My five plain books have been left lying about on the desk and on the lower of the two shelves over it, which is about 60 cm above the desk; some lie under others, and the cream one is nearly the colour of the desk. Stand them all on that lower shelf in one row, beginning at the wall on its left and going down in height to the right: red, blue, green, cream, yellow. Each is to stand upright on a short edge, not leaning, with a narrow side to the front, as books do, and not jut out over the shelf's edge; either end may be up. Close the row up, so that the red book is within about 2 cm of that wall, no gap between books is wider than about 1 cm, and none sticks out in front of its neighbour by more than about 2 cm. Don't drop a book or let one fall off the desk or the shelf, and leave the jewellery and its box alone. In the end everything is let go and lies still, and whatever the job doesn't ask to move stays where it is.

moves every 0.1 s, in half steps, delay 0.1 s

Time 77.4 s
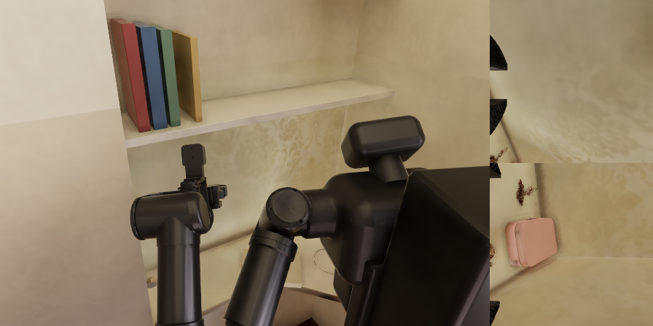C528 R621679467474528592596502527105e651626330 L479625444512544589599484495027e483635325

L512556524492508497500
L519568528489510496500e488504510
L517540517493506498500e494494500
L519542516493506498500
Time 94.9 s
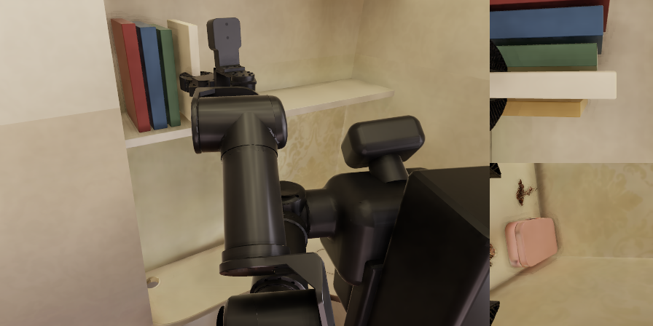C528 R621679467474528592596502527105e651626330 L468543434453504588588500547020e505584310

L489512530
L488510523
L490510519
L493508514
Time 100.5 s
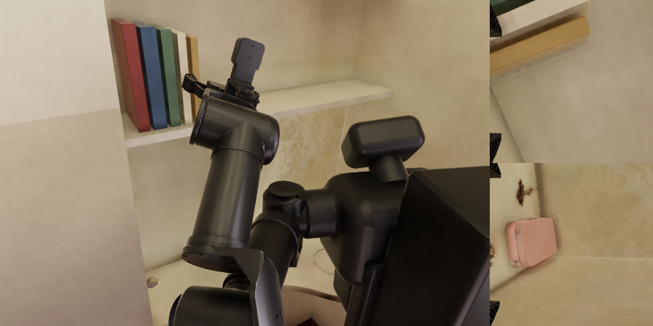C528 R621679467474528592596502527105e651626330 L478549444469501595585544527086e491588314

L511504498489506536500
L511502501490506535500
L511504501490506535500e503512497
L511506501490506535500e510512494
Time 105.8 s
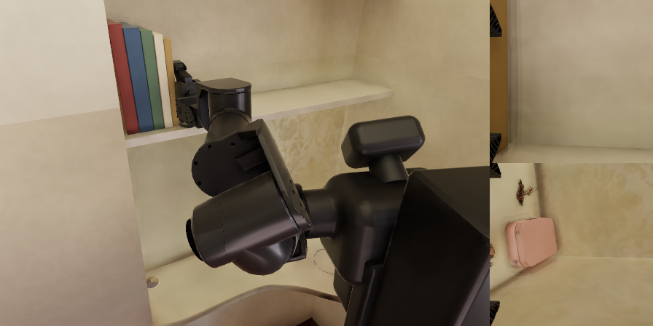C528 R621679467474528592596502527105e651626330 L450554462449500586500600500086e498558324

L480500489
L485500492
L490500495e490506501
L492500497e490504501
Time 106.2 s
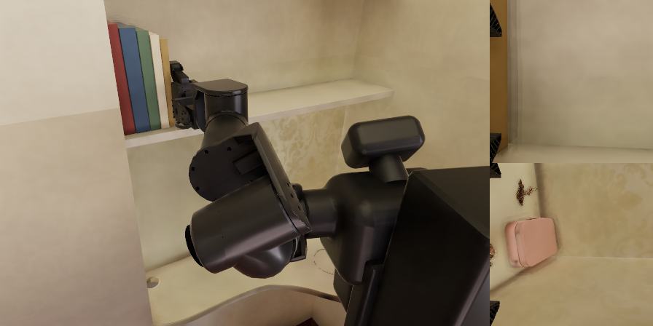C528 R621679467474528592596502527105e651626330 L448554461449500586500600500086e497559323

L493500495
L493500495
L493500495
L495500497
L495500497
L510498499500500500500
L527498503500504500500
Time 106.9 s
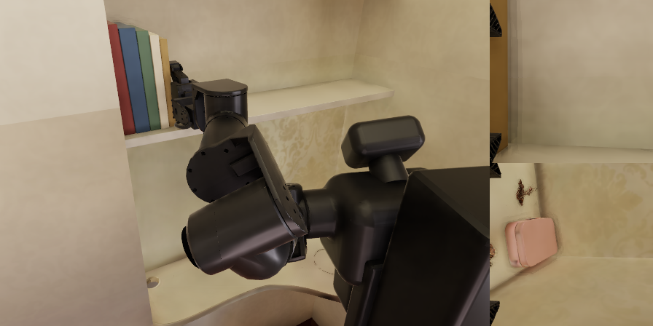C528 R621679467474528592596502527105e651626330 L448554461448500586500600500086e498561322

L538494480500506500500
L542492456500508500500
L540486442501506502500
L538488436
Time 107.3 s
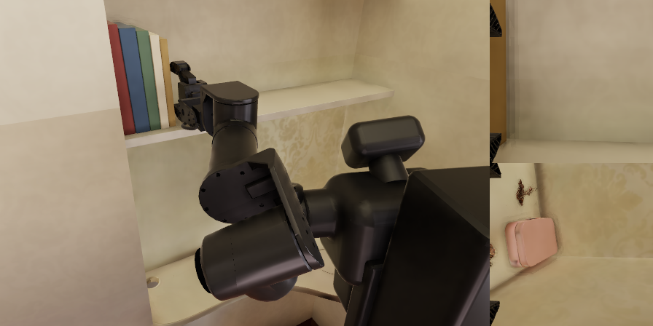C528 R621679467474528592596502527105e651626330 L456553453452502588501600499086e502569317

L533488443503504500500e511590464
L531482444500504500500e498592470
L531478441500504500500
L530472440501504502500
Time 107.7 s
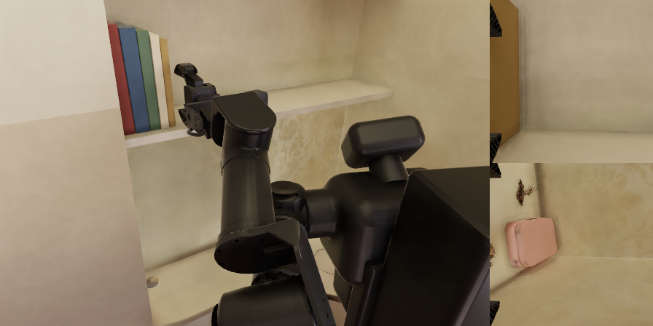C528 R621679467474528592596502527105e651626330 L463551440454504589502600496086e506586310

L519478457
L520458446499502498500e489540496
L527440424492502497500e486532499
L518444448
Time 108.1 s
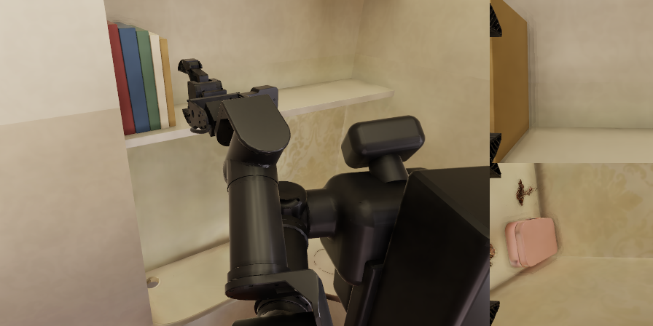C528 R621679467474528592596502527105e651626330 L466545429455509589504600492086e508594308

L507476484
L504500502
L504500502
L504500502
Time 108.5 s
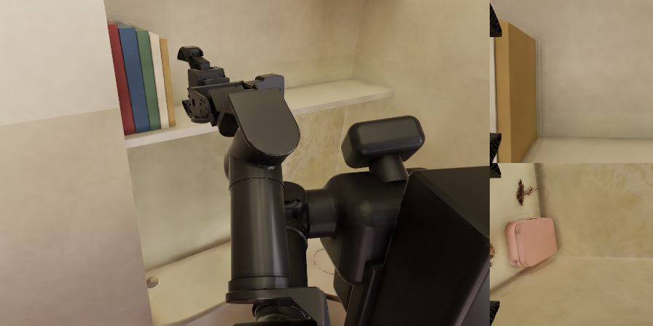C528 R621679467474528592596502527105e651626330 L467542427455507589503600494086e508595308

L503500503
hold
hold
hold
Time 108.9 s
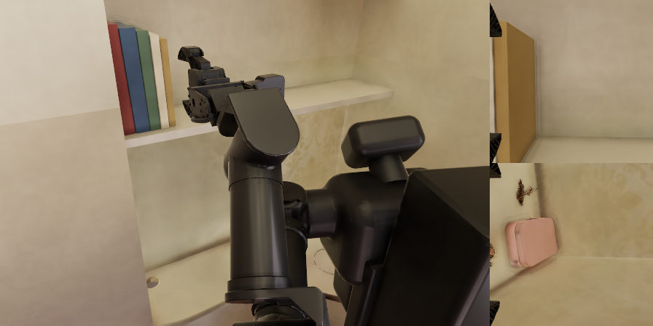C528 R621679467474528592596502527105e651626330 L467542427455507589503600494086e508595308

hold
hold
hold
hold
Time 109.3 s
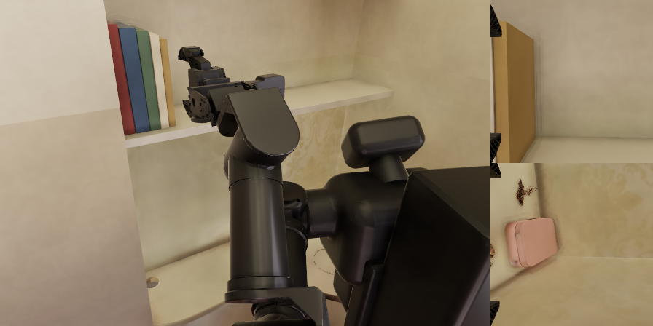C528 R621679467474528592596502527105e651626330 L467542427455507589503600494086e508595308

hold
hold
hold
hold
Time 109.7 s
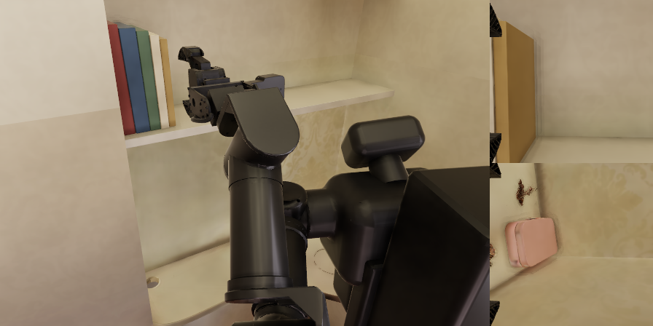C528 R621679467474528592596502527105e651626330 L467542427455507589503600494086e508595308

done
